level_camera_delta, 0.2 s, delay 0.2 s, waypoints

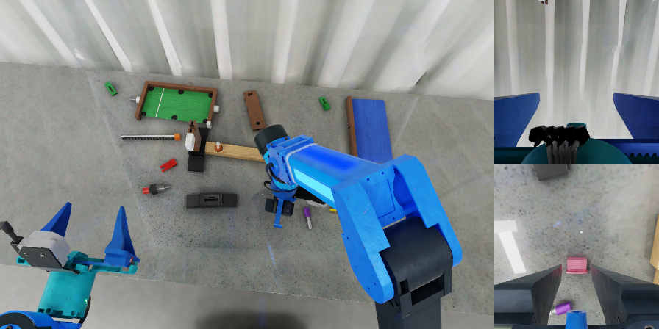R 76 727 215, 0 100 1, 21 -1 98, 35. L -234 474 117, 8 9 99, -100 5 8, 84. Camera 750, 0 92 38, 100 0 0

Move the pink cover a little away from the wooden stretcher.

R500509500500499501501 L500500500
